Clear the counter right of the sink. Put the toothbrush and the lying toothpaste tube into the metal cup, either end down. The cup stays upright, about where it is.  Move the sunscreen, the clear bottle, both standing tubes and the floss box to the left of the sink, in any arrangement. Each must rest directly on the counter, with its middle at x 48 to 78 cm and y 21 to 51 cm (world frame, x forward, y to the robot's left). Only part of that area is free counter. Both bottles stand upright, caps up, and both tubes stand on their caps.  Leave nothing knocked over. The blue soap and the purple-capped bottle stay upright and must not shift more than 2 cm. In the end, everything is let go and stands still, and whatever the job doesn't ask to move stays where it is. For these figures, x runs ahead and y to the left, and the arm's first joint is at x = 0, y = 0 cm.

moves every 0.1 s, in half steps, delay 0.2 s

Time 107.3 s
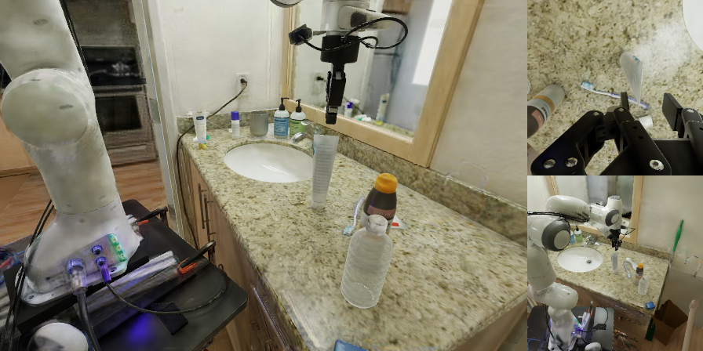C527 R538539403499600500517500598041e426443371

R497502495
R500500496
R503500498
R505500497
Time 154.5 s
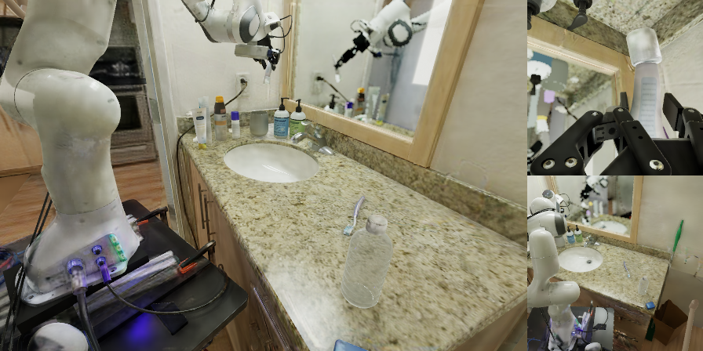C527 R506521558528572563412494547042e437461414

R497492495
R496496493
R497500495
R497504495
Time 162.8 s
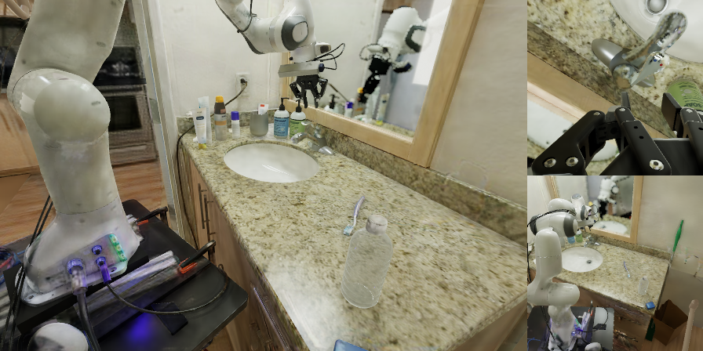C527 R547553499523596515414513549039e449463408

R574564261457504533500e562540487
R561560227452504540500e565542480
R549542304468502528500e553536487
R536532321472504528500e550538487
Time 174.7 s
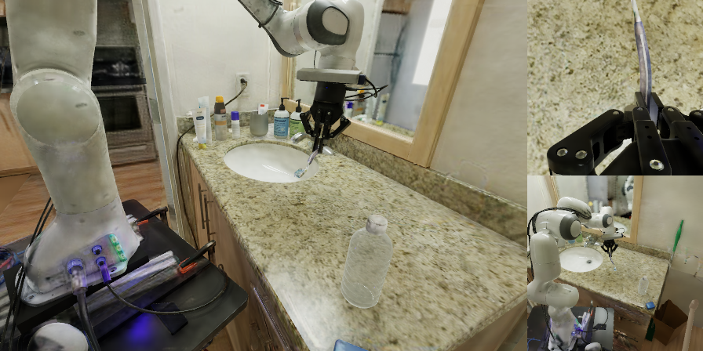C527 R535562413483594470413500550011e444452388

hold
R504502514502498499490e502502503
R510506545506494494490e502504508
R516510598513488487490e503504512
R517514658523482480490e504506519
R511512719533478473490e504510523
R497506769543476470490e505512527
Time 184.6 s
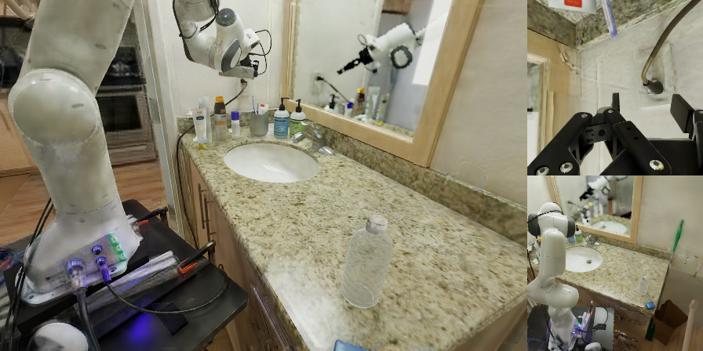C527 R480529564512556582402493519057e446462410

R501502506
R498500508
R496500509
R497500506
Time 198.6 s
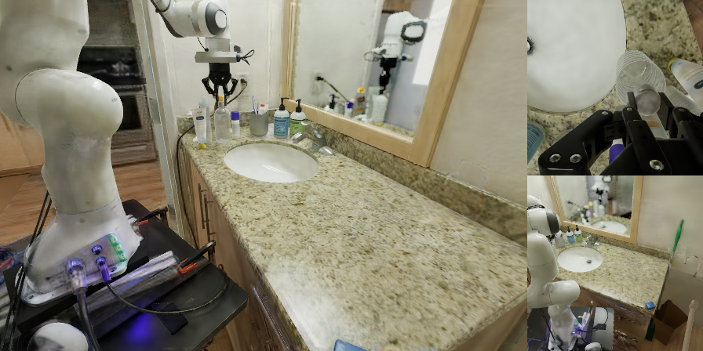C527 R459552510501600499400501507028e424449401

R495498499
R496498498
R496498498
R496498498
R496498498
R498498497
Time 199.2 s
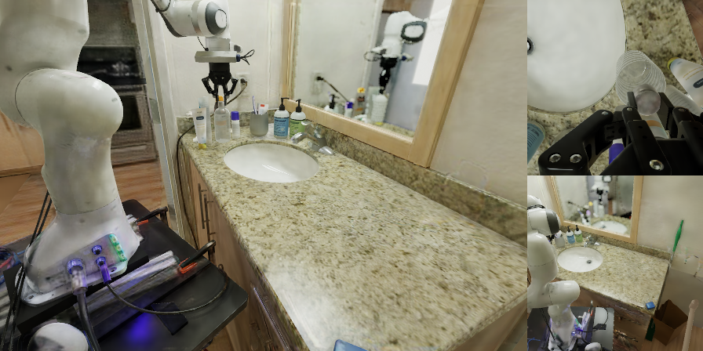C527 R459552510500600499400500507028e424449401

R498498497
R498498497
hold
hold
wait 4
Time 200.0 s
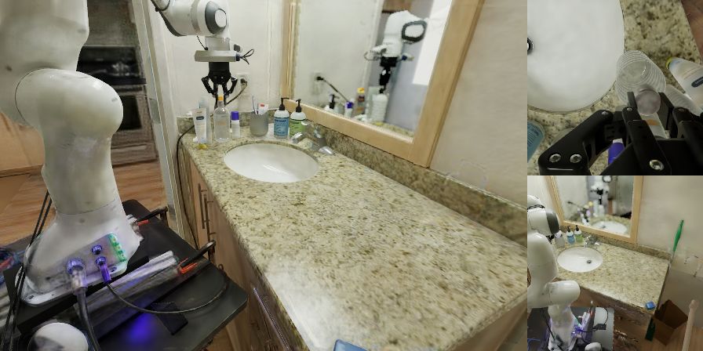C527 R459551510500600500400500507028e424449401

R495506524
R490510550503500498490
R488518574
R490526597505500497490
R498542587
R507554570
R513552550501504495490
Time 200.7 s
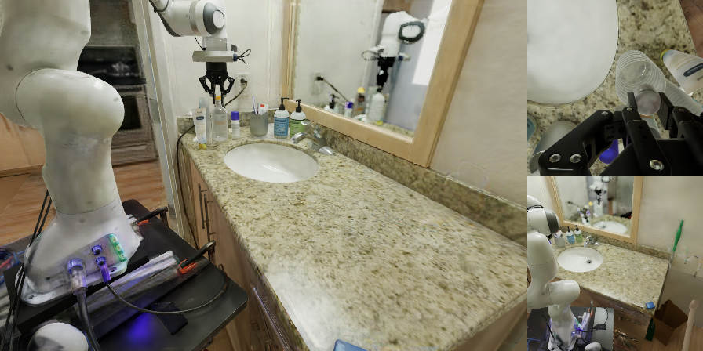C527 R455552516500600501400500505028e424451404

R517542536501504495490
R517528532501504495490
R515518529501504495490
R515512529501504495529
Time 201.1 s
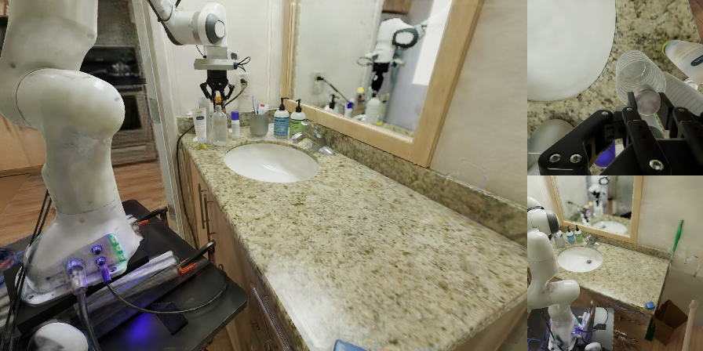C527 R454558520499600500400499505028e426454409

R514510527503504494529
R514510527501504495529
R513510525501504495521
R510490513501506497513
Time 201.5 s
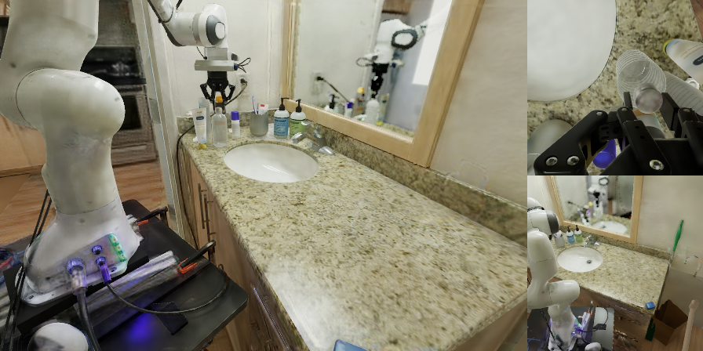C527 R455559520499600500400499505040e426454409

R503470498
R500444493498504501514
R498422489498502501514
R497432488498502501514
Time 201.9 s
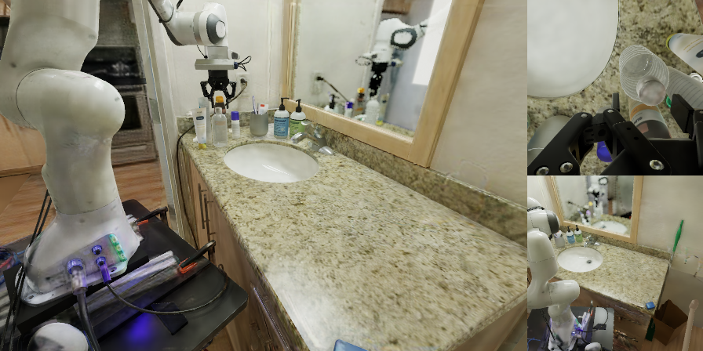C527 R456557522500600501400500506057e426454409

R496452489498502501506
R495478487
R496494489
R497500490
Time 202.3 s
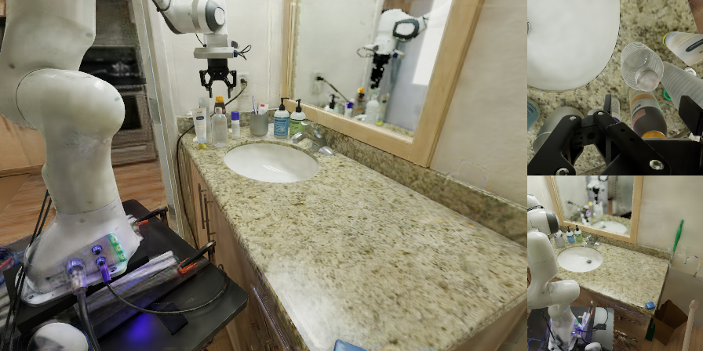C527 R456548521501600502400501507071e425453407

R497500490
R496500493
R497498495
R498498497
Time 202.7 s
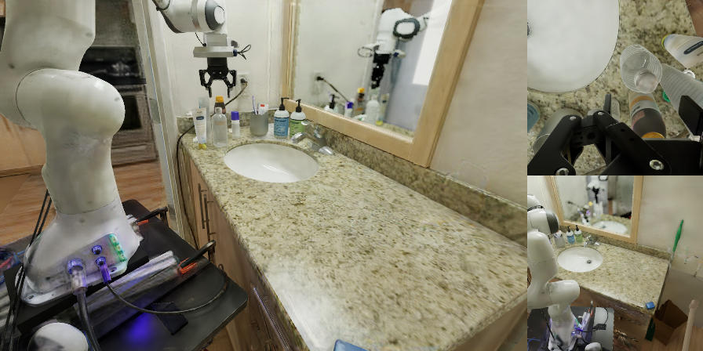C527 R456548521501600501400501507071e425453407

hold
hold
hold
hold
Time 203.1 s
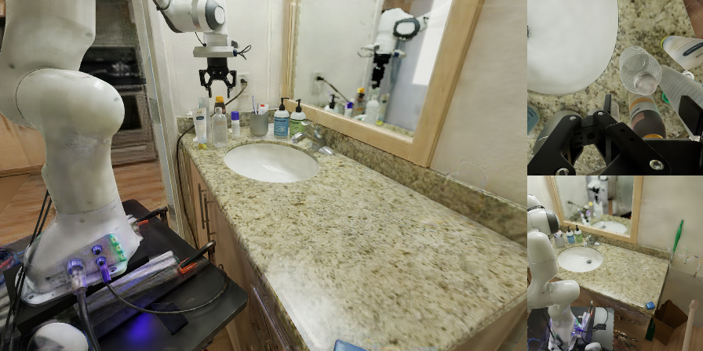C527 R456548520501600500400501507071e426453407

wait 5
R517504493500504500500e503500498
R567514472498514501500e515500494
R643530436499530503500e531500486
R727548384499550503500e550500475
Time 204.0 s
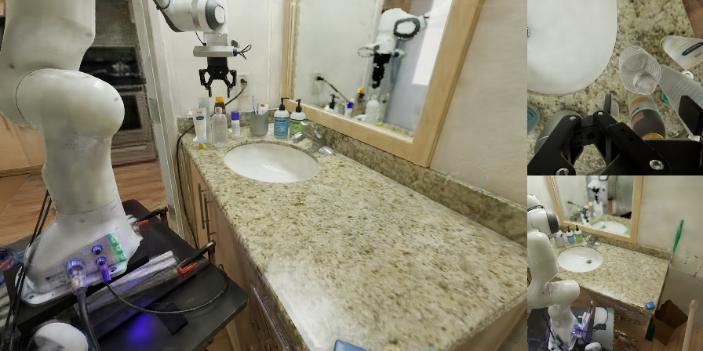C527 R457548520500600500400500508071e426452406

R689544400499542503500e541500478
R727554357501552502500e551500468
R756564300502564499500e555498456
R696554340503550498500e541498464
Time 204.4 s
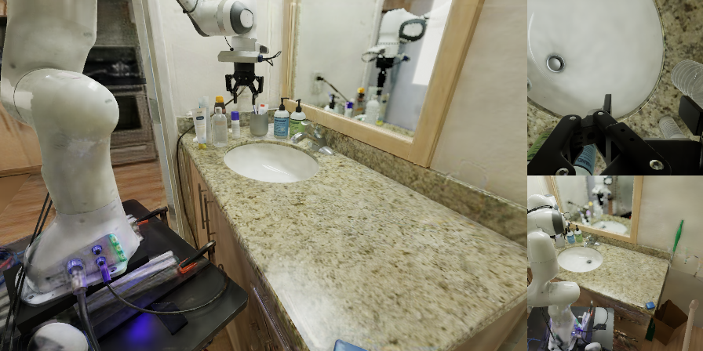C527 R485552505498600498405499530071e432453403

R726562266503566498500e548498448
R642544339503546498500e530498464
R670554253503564498500e537496445
R613538322502546496500e523496461
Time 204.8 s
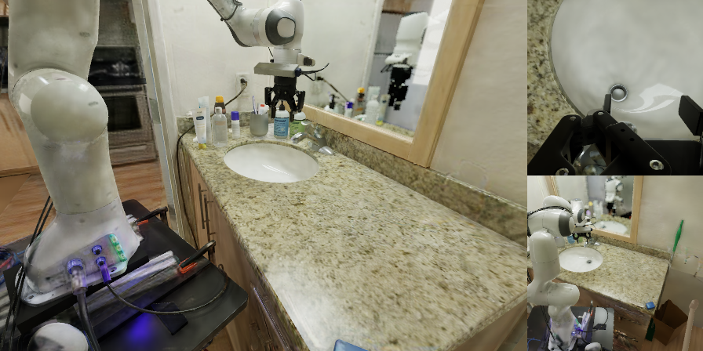C527 R520560475497600498418498558071e440453397

R639552217502566496500e531496438
R592536294502548496500e517496455
R597548196502568496500e523494433
R560532283501548495500e511494452
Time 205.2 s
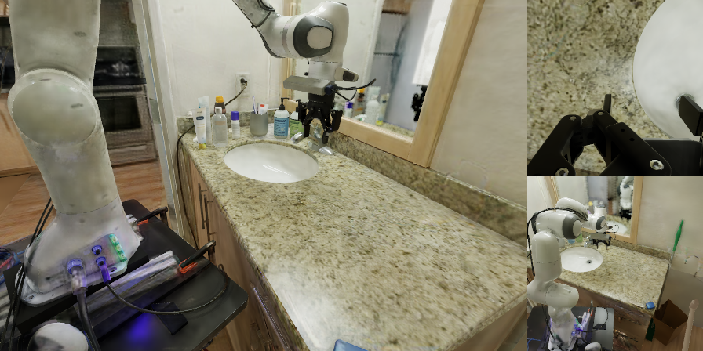C527 R542567440496600499439498579071e446453390

R549542190501568495500e512494430
R525530283501548495500e504494451
R502538201500566496500e501492432
R493526292500546496500e498494453
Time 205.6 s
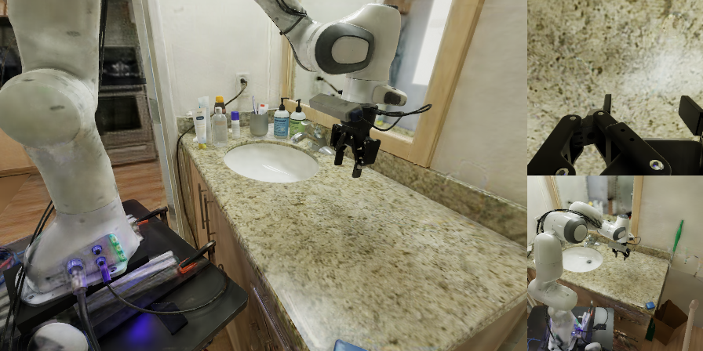C527 R553572398496600500467498595071e450453381

R463532226499562494500e493492437
R429534191498570492500e488492428
R436526262498556492500e486492445
R409526256497558495500e482492443
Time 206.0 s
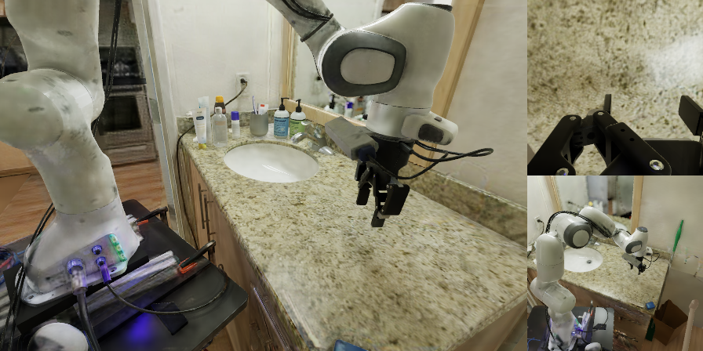C527 R551577357496600501498499600071e451452371

R402522291497554495500e479492449
R402520314496550493500e481494456
R420514361496538493500e481494467
R453508425497522495500e485494483
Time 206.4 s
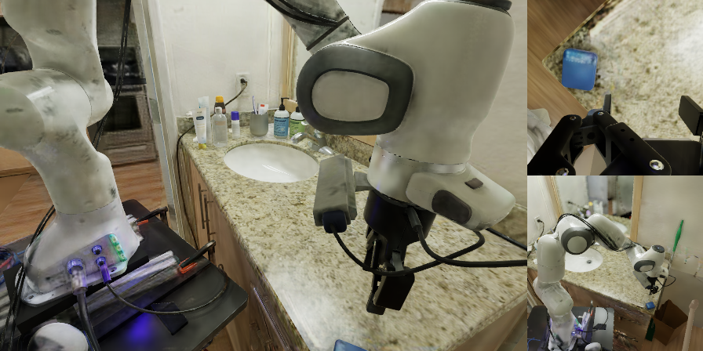C527 R538582318497600501529500596071e450452362

R485502479497508495500
R504498502
R507498508
R506500506
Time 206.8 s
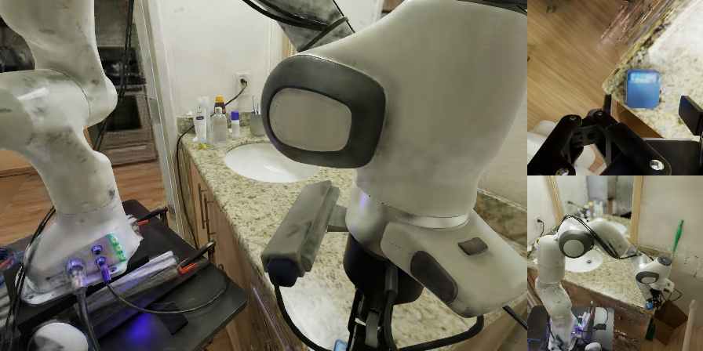C527 R529583304498600501541500591071e448451358

R504500502
hold
hold
hold
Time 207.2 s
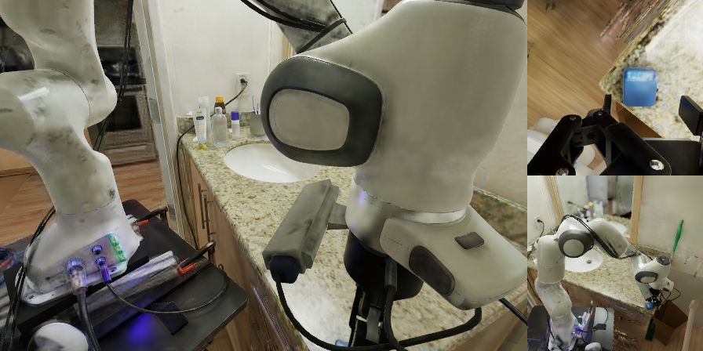C527 R530583304499600501541500591071e448451358

hold
hold
hold
hold
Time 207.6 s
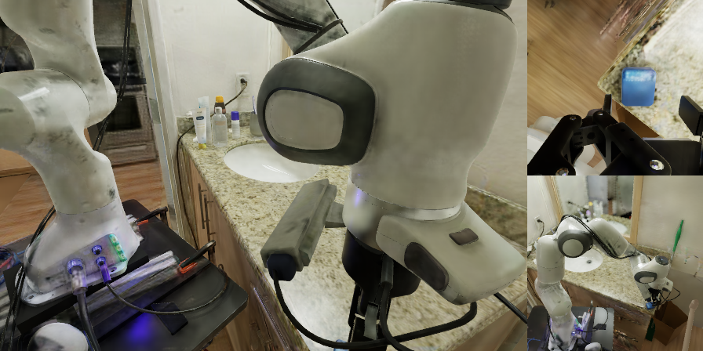C527 R530583305500600500541500591071e447451359

hold
hold
hold
hold
R502522499
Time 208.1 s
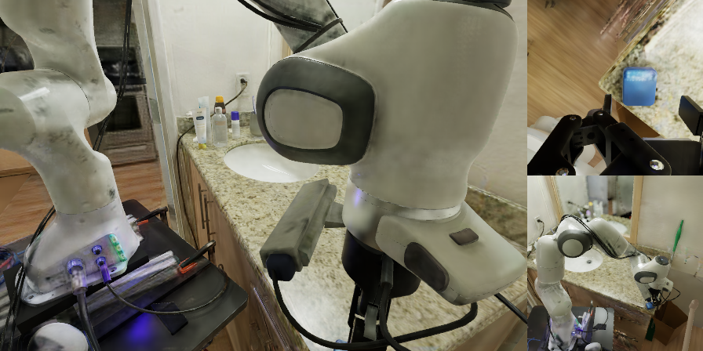C527 R530583305500600500541500591071e447451359

R502538499
R503548498
R506554499
R510552501
R512546500
R512536500
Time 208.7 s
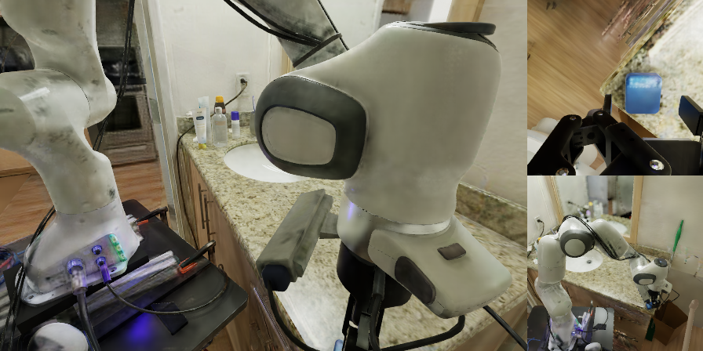C527 R529587304499600499542501591071e450452359

R511530498
R511528498
R511530498
R511532498
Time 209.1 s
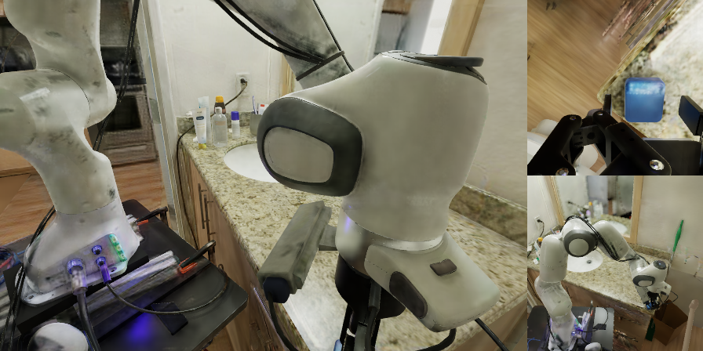C527 R529591305499600499542502591071e452454359

R510528497
R510522497
R510516497
R510512497
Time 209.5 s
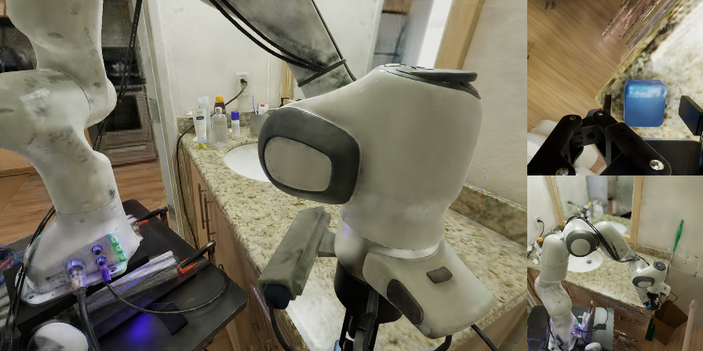C527 R529594305499600499542502591071e454455359

R511512496
R510512497
R510512497
R509508495
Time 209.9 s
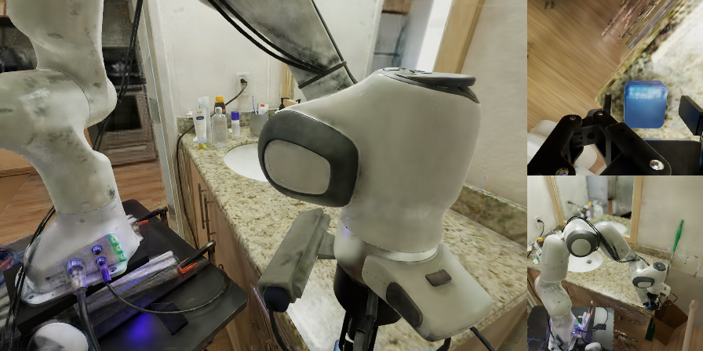C527 R529594305499600499542501591071e454455359

R510504497
R508502498
R504500500
hold
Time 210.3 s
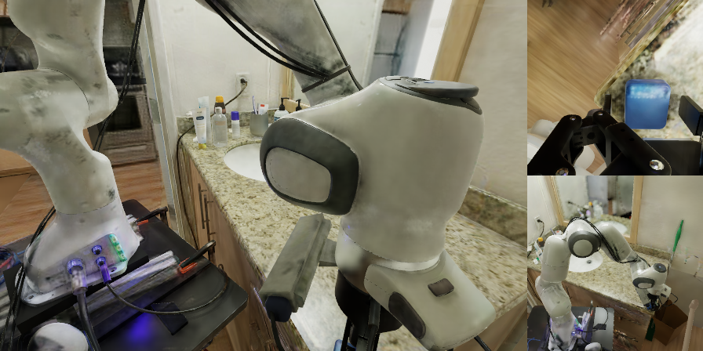C527 R530596304500600500541500591071e455456358

hold
R497498502
R497498502
R497498502
R497498502
R497498502
R497498502
R497498502
R497498502
R497498502
R497498502
R497498502
R497498502
R497498502500502500460
R498498501500502500460
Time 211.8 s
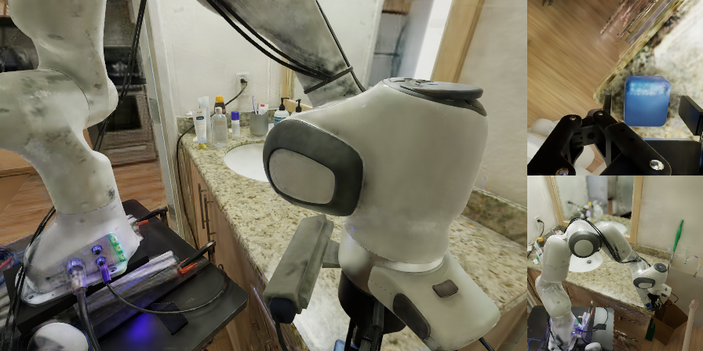C527 R530596304500600500541500591071e456456358

R498498501500502500460
R498498501500502500460
R498498501500502500460
R498498501500502500460
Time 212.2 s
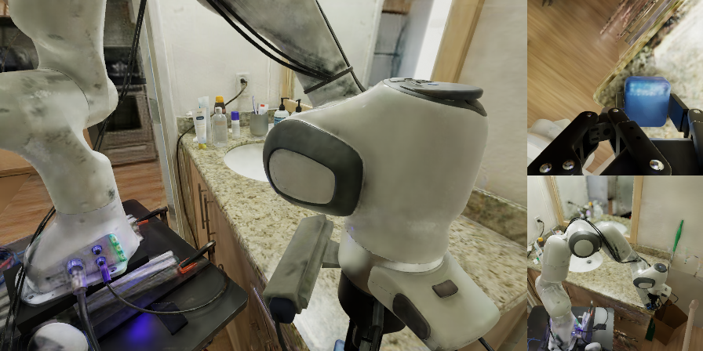C527 R530596304500600500541500591045e456456358

R498498501500502500460
R498498501500502500460
hold
hold
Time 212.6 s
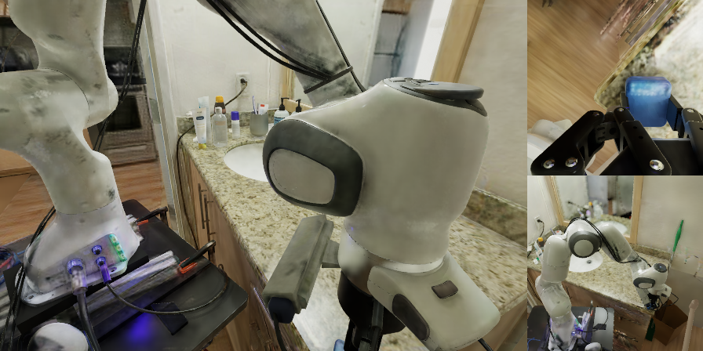C527 R530596304500600500542500591041e456456358

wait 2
R501488502
R500476500
R500450500
R499426498
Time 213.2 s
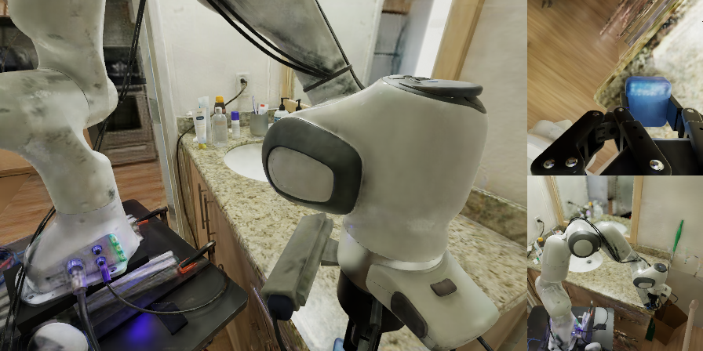C527 R530595304500600500542500591041e455455358

R499436498
R498456497
R498480497
R496498493
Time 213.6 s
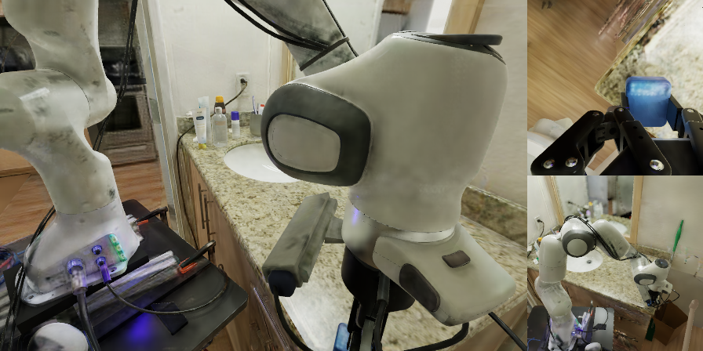C527 R530587305501600501543499590041e451453359

R496506493
R498506492
R500504493
R503504494
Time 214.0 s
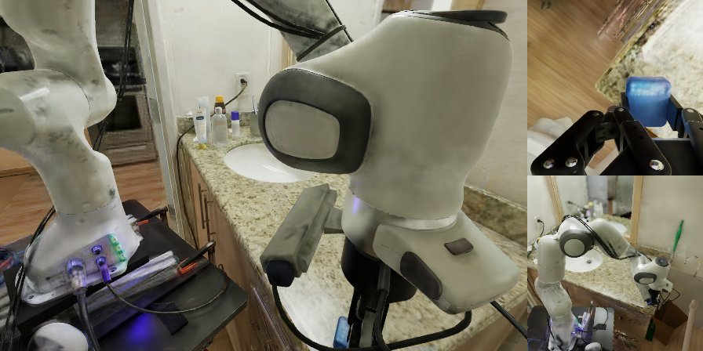C527 R530585305501600501543498590041e449452359

R504502495
R504502495
R504502495
R505502497
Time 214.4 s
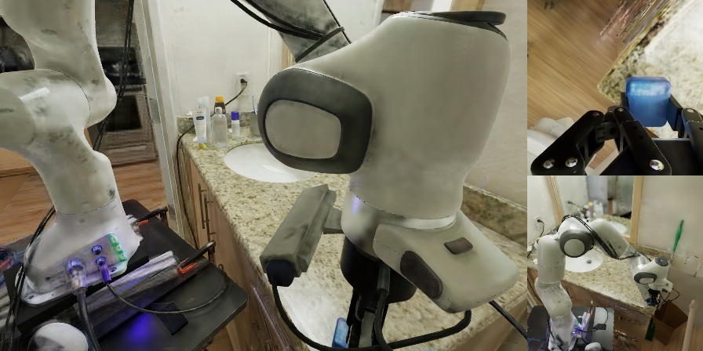C527 R530585305500600500542500591041e449452359

R505502497
R505502497
R505502497
R505500497
R505500497
R503500498
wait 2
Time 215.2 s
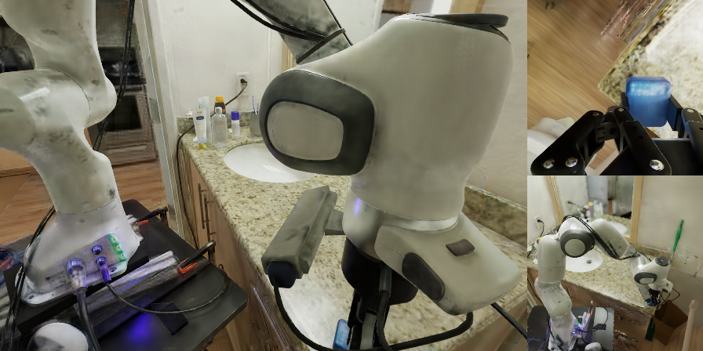C527 R530585304500600500542500591041e449452359

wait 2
R509500520502494499490e502500503
R533504571501478502490e506500518
R566506654501454502490e509502539
R590510754501426502490e512502563
R570508712501438502490e510502552
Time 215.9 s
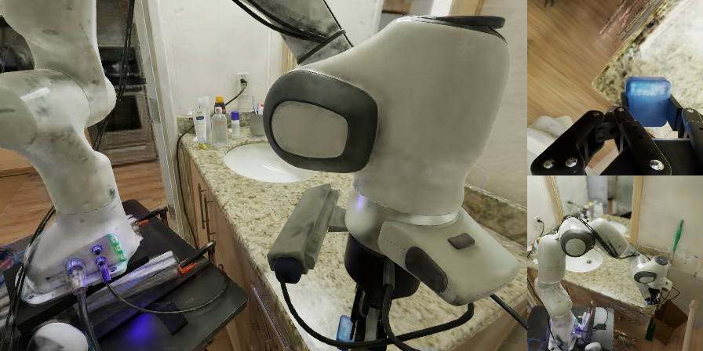C527 R531585306500600500541500591041e450452359

R562508773501422502490e506502566
R535508830501404502490e499502580
R520504758501422502490e496502560
R487506831501404502490e489502579
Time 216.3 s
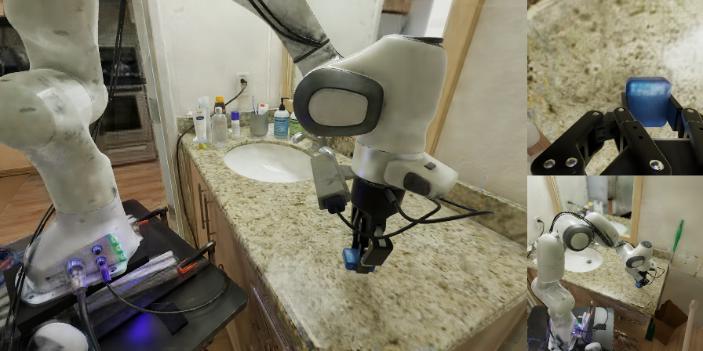C527 R544587348499600500504500600041e451452370

R479502715500432500490e490500550
R437502791500410500490e478500569
R447500701500432500490e484500547
R392500785500408500490e469500565
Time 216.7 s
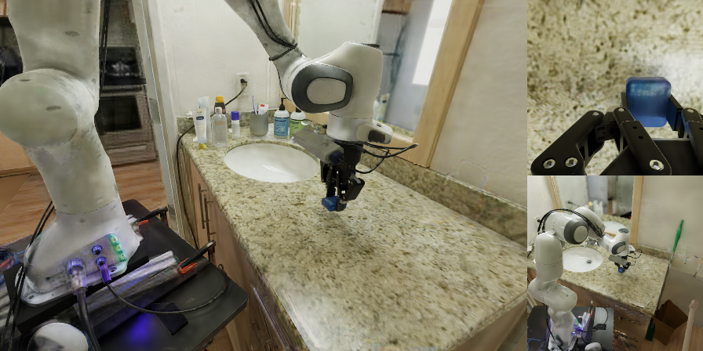C527 R543588395498600500462500593041e450453381

R417498701500432500490e476500547
R351498767502408499490e460500561
R389498682500432500490e471500541
R323496728502412499490e454500553
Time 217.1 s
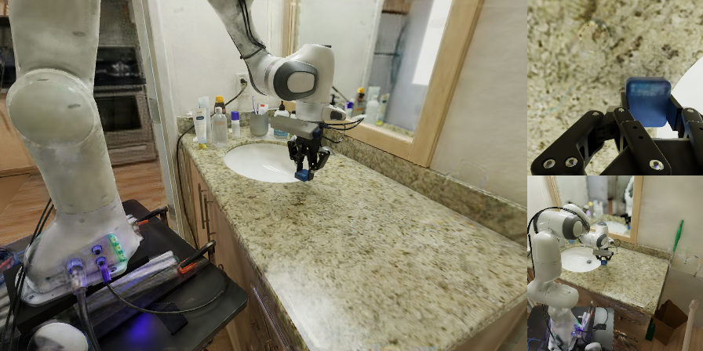C527 R529588434498600499429500571041e445453390

R268494744502400499490e441500558
R313494683502420499490e454500544
R281492676502418499490e446500542
R288492640502422499490e449500532
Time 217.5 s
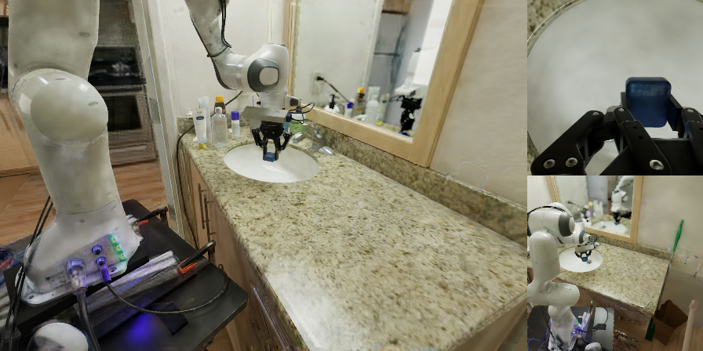C527 R501588470499600499406499535041e439453398

R299492617502426499490e454498528
R344492583502442499490e463500520
R416494543502464499490e480500509
R478496513500480500490
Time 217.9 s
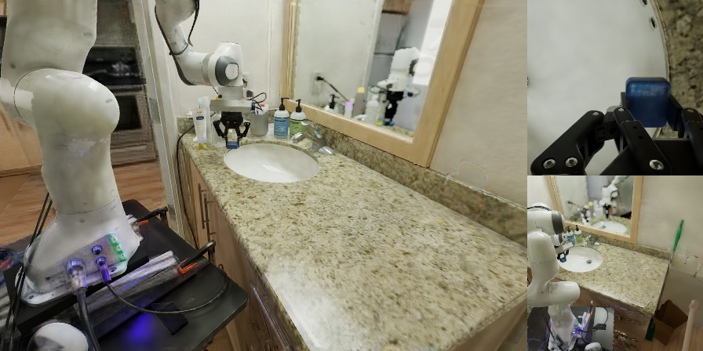C527 R467587493500600499400500498041e431453404

R511498498500490500490
R516498495500492500490
R512498497500494500490
R508498498500494500490
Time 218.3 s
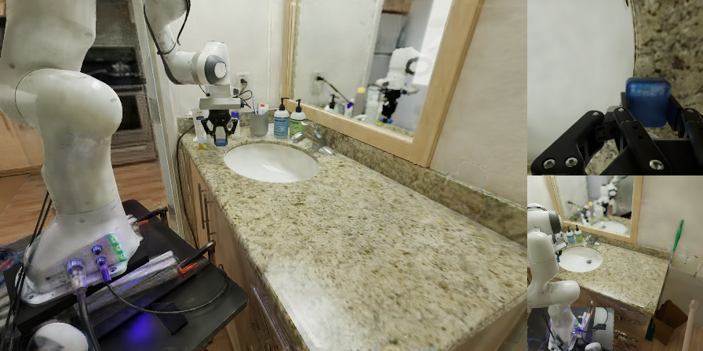C527 R459587497500600500401500489041e428453406

R506498499
hold
hold
hold
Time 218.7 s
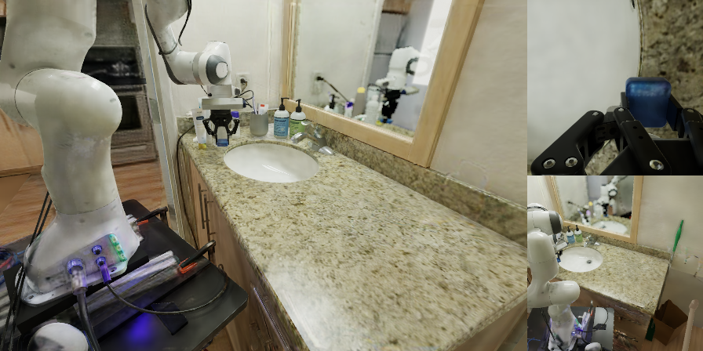C527 R460587496500600500401500487041e429453405

hold
hold
hold
hold
hold
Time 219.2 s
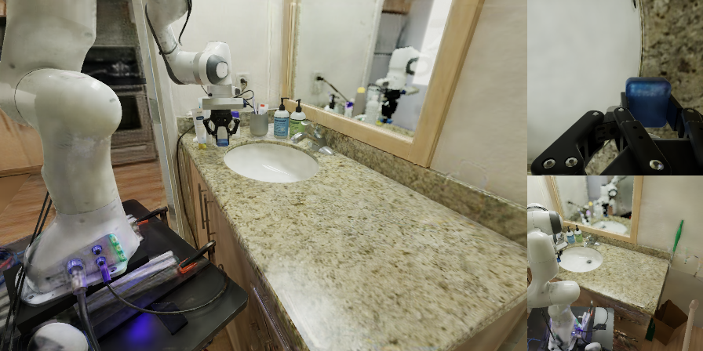C527 R460587497500600500401500486041e429453405

hold
R476504507
R458508511
R453510514
R454518513
R462524511
